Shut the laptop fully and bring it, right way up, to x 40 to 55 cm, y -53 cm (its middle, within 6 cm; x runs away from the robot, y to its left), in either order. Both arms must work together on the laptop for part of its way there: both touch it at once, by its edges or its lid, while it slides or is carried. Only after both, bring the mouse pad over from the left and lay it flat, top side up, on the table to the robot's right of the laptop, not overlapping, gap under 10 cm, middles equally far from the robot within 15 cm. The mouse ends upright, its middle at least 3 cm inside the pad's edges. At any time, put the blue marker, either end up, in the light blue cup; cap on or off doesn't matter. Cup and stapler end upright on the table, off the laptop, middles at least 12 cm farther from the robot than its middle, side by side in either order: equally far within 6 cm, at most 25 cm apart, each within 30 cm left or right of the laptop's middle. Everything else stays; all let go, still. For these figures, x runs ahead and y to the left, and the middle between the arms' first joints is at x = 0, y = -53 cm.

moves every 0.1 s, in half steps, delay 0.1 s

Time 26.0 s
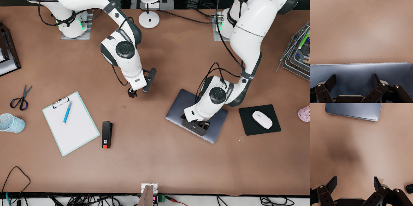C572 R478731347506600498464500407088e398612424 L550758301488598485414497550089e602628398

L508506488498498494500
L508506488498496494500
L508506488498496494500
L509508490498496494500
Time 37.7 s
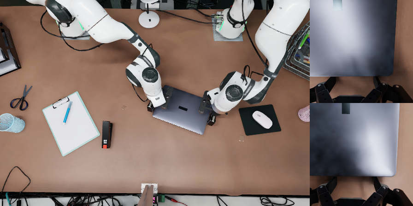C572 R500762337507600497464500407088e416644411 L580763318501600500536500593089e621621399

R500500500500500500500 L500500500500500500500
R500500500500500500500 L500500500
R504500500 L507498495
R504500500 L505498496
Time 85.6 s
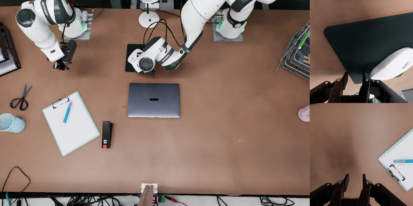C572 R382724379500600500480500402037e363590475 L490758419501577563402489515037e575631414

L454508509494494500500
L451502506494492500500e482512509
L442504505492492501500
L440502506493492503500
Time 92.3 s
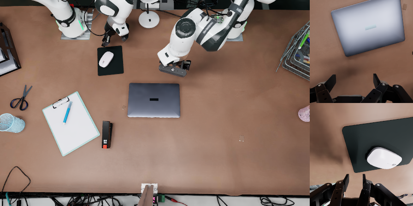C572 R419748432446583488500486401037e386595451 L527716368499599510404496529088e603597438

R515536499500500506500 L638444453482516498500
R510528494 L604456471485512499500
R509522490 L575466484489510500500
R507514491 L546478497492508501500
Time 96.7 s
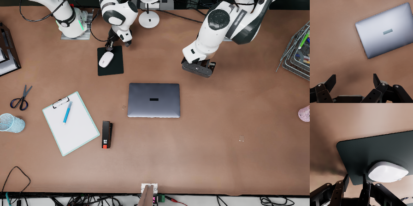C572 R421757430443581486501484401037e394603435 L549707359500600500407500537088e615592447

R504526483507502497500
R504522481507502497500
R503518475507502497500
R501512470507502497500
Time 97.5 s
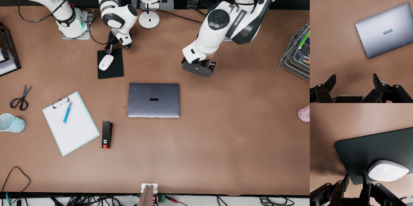C572 R421757425443581487499483401037e393603434 L549707359500600500407500537088e615592447

R509518469508500499500
R511518468510500498500
R511520466510500498500
R510522464510500498500
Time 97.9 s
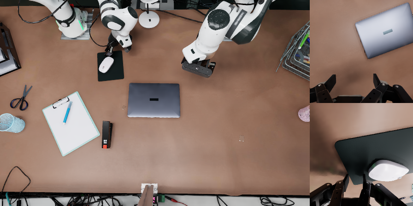C572 R421757421443581487499483401037e393603433 L549707359500600500407500537088e615592447

R510522464508500499500
R509524467509500501500
R508528476509500501500
R507530478509500501500
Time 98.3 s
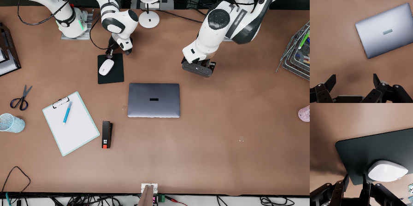C572 R422757416444582487498483401037e393604432 L549707359500600500407500537088e615592448

R505534479509500501500
R506532476508500499500
R503536480510500498500
R504534477510500498500e507526461
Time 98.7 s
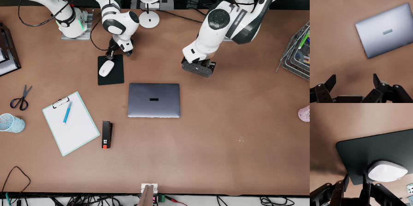C572 R423757414443581487498483402037e393605431 L549707359500600500407500537088e615592448

R506534472510500498500
R506532476510500498500
R504532483510500498500
R503532490510500498500
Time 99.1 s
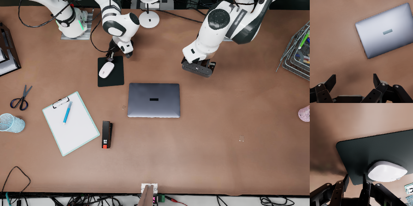C572 R423757411443581487498483402037e393605430 L549707359500600500407500537088e615592448

R502534493510500498500
R502534495510500498500
R500500500500500500500
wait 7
R500504500506500500500
R499510498510500498500
R500516494510500498500
R500520489510500498500
R504524483510500498500
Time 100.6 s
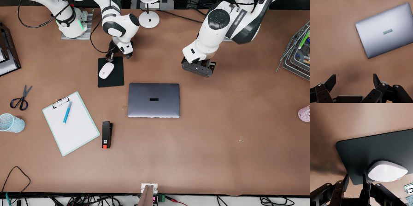C572 R423757410443581487498483401037e393606429 L549707359500600500407500537088e615592448

R507528478510500498500
R506528476510500498500
R504526477508500499500
R504528477508500499500
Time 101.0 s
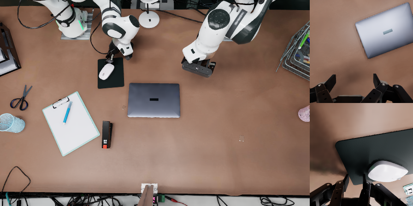C572 R423757408443581488497483401037e392606429 L549707359500600500407500537088e615592448

R502530478508500499500
R501532476508500499500
R503530475510500498500
R504532473510500498500
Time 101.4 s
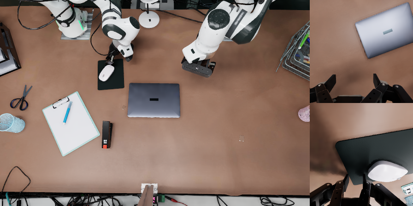C572 R424757406443581488497483402037e392606428 L549707359500600500407500537088e615592448

R506534470510500498500
R508530469510500498500
R507530467508502499500
R508532465508502499500
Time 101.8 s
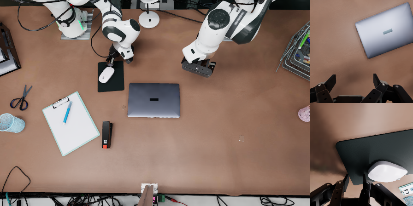C572 R424757402443581488497483401037e392607426 L549707359500600500407500537088e615592448

R507528463508502499500
R508526459510502498500e508528465
R509530451510502498500
R507532463511500500500
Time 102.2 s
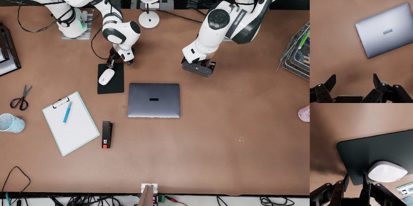C572 R425757399443582489495483402037e392608425 L549707359500600500407500537088e615592448

R506526472509500501500
R505530479509500501500
R504530477508500499500
R503532480508500499500
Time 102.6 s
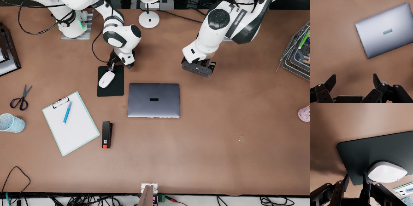C572 R426757395443581489495483402037e393609423 L549707359500600500407500537088e615592448

R505530479508500499500
R504528477508500499500
R505532479508500499500
R504532481508498499500
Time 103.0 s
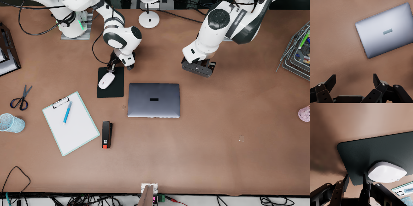C572 R426757393443581490494483402037e393610423 L549707359500600500407500537088e615592448

R501532487508498499500
R501530491508498499500
R501528491508498499500
R500500500500500500500
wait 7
R499470503
R500438506
R489402494500508500500
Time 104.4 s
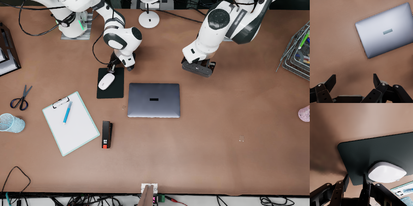C572 R427757392443581489494483402037e392609423 L549707359500600500407500537088e615592448

R475376486504516499500
R447394452507538495505
R422426420507556491505
R405466397510570488505
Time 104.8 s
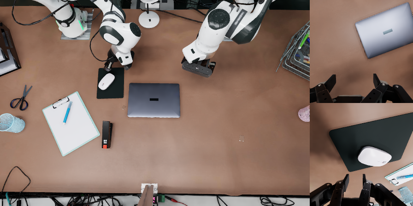C572 R424742386442581492484480403039e388604429 L549707359500600500407500537088e615592448

R403494385514576486500
R407508381516578485500
R419514383516578485500
R430518383515578484500
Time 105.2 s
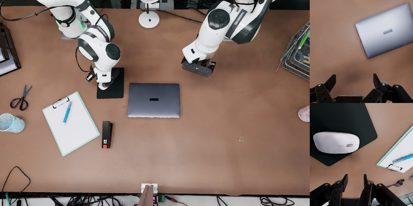C572 R407737368448584512449480416042e380603426 L549707359500600500407500537088e615592448

R435520381515578484500
R438520378514580482500
R439520374513580482500
R437520370511582483500
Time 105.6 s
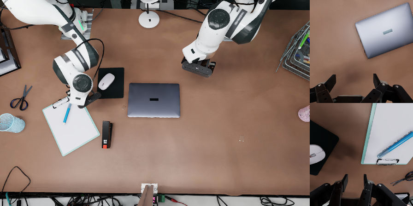C572 R393736349461587532420486441042e373610415 L549707359500600500407500537088e615592448

R438520367511582483500
R440520365511582483500
R441520362510582481500
R454534380508576482500
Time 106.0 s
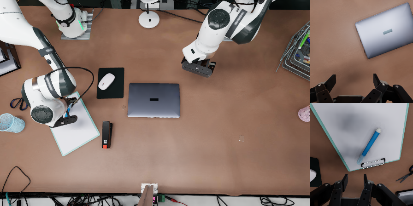C572 R379736331481587545403491476042e366621403 L549707359500600500407500537088e615592448

R468550399506570483500
R490560435507554485500
R507560463506540487500
R518544480505524490500
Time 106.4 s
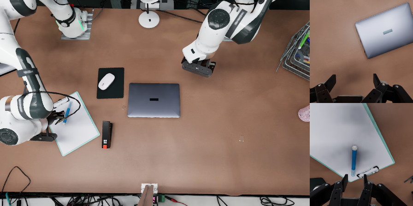C572 R371740318500588548400496508042e360635394 L549707359500600500407500537088e615592448

R522526490505514490500
R521510492503510490500
R519504493503508490500e506516493
R518504495503506492500
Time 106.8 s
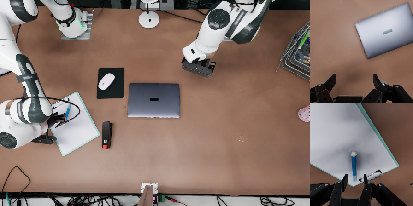C572 R371744316504587549401497514042e359639392 L549707359500600500407500537088e615592448

R515506499503506492500
R510510498502502495500
R506510498
R501510497
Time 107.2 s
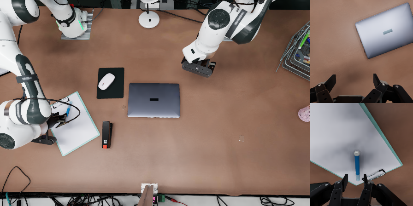C572 R374744316507587550401499517042e360640392 L549707359500600500407500537088e615592448

R499504498
hold
hold
R500496500
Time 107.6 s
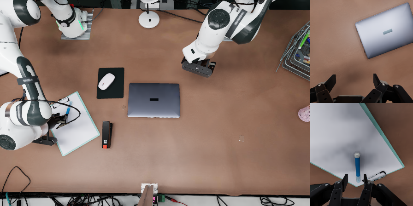C572 R374745316508586550401500517042e360642391 L549707359500600500407500537088e615592448

hold
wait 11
R498522501
R498544501
R498558501
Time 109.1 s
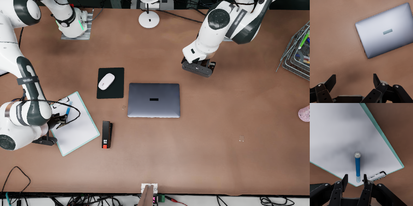C572 R374745316508586550401500516042e360642391 L549707359500600500407500537088e615592448

R500568496
R502564493
R501552491
R501542487
